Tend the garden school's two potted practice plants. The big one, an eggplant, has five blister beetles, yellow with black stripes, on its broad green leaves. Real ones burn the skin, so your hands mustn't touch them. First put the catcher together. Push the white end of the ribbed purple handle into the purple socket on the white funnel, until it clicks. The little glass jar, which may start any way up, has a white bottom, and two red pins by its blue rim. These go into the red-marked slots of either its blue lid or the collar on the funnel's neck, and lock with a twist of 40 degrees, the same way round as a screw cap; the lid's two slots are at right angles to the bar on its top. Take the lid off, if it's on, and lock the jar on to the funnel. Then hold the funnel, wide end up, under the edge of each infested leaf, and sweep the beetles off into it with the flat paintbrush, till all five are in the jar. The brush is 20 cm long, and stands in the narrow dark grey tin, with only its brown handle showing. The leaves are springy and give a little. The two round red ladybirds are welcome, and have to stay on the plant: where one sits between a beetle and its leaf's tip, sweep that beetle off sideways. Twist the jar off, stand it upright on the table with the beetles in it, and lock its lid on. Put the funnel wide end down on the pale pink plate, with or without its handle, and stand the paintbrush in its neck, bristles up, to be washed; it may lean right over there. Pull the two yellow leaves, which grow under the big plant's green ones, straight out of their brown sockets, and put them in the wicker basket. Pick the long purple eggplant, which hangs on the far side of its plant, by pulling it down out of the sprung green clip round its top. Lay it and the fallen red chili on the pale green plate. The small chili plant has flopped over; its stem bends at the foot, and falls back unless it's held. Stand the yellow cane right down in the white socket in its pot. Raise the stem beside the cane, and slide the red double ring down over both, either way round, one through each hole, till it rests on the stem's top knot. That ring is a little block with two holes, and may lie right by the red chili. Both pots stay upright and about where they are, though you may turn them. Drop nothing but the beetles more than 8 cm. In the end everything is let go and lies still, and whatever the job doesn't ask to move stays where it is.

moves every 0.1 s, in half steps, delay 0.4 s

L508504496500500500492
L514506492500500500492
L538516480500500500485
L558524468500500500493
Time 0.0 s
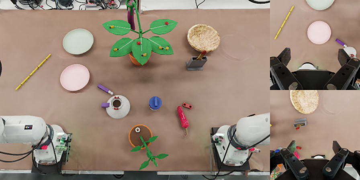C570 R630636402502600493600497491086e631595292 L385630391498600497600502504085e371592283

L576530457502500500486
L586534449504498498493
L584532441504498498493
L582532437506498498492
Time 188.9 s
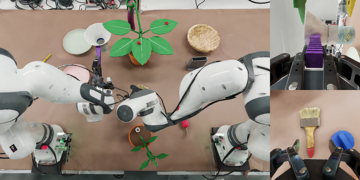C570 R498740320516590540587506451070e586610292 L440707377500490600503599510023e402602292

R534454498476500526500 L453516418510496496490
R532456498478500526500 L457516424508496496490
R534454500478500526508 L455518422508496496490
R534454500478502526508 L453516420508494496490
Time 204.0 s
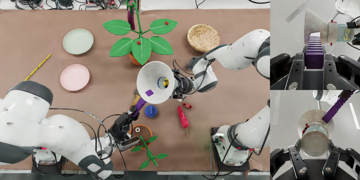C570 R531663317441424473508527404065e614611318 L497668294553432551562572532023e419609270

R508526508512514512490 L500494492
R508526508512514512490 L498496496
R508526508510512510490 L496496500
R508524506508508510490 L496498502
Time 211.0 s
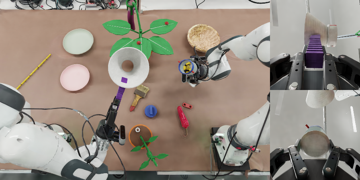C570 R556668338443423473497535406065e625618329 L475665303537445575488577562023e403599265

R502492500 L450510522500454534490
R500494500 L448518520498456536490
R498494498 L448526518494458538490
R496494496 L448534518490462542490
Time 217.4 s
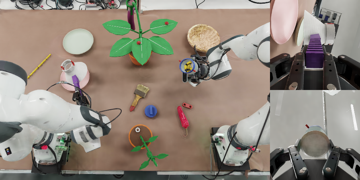C570 R557667338443422473500533406065e625617328 L412724336463512592471404501023e406601280

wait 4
L496500502500500502490
L494504504498498506490
L484516508492498514490
L478528514488498522490
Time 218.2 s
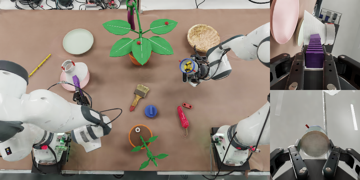C570 R557667338443422473500533406065e625617328 L412724336463512592471404501023e407602281

L472540518482498530490
L464550520478498534490
L466558518480496532490
L470560516482496526490
L480560510488496518490
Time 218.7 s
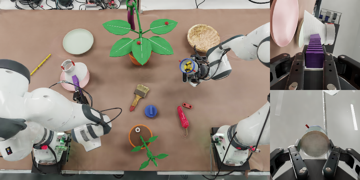C570 R557667338443422473500533406065e625617328 L411726337462512592477403503023e408603283

L490556504490498512490
L496544502494498508490
L498536502
L498528502
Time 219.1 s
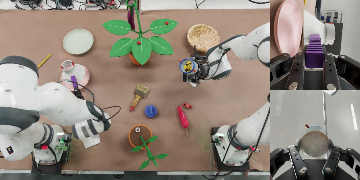C570 R557667338443422473500533406065e625617328 L407732339460513591489401510023e412606287

L496522504
L496514504
L494514504
L494514504
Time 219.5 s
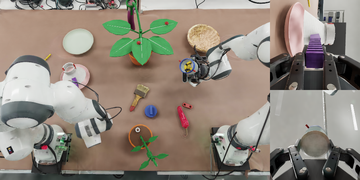C570 R557667338443422473500533406065e625617328 L406739339459515590495401514023e418611291

L496512504
L496510504
L496508504
L496504504
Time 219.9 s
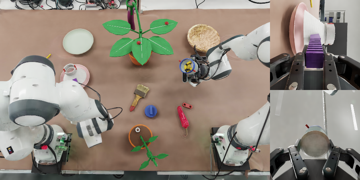C570 R557667338443422473500533406065e625617328 L406742339458515590495401515023e421614293

L496502504
L496498504
L496498504
L496496504
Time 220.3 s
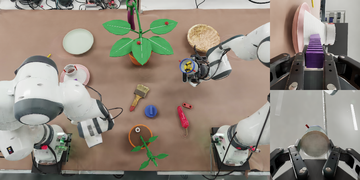C570 R557667338443422473500533406065e625617328 L406744339458515589495401515023e422616294

L496496504
L496496504
L496496504
L496496504
L496496504
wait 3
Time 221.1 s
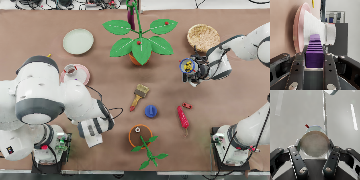C570 R557667338443422473500533406065e625617328 L406745339458515589495401514023e423616294

hold
hold
hold
hold
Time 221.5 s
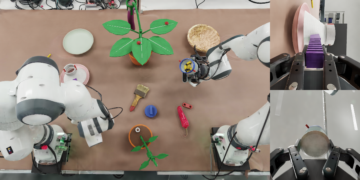C570 R557667338443422473500533406065e625617328 L406744340458514589495401513023e423617294

hold
L496502498
L496502498
L496502498498500498514
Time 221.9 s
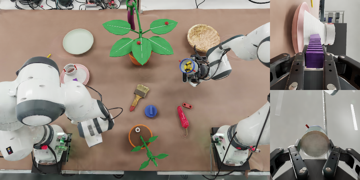C570 R557667338443422473500533406065e625617328 L406744340458514590495401513023e423617294

L496502498498500500505
L496500498498500500505
hold
hold
hold
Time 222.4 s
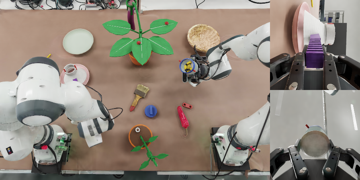C570 R557667338443422473500533406065e625617328 L406744340458514590495401513027e423617293

hold
hold
hold
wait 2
L502498502500500498516
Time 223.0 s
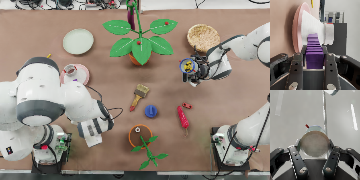C570 R557667338443422473500533406065e625617328 L406744340458514590495401513028e423617293

L502498502500500498516
L502498502500500498515
hold
hold
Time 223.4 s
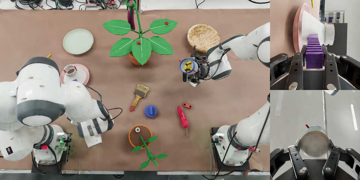C570 R557667338443422473500533406065e625617328 L405744339458515590495401514029e423617293

hold
hold
hold
hold
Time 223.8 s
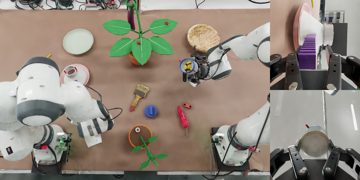C570 R557667338443422473500533406065e625617328 L405745339458515590495401514044e423617293

hold
hold
L500496502500498500517
L500496500500498500517
L500498500500498500516
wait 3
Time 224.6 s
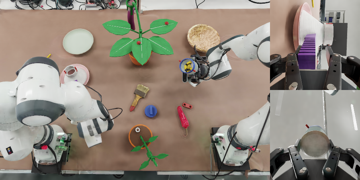C570 R557667338443422473500533406065e625617328 L406744339459515590494401513051e423616293

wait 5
L498500500500500502517
L498500500500500502517
L498500500500500502515
hold
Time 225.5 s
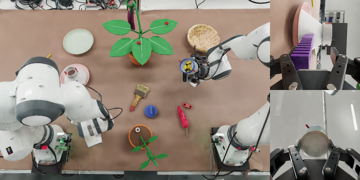C570 R557667338443422473500533406065e625617328 L406744340459515590494401513061e423616293

hold
hold
hold
hold
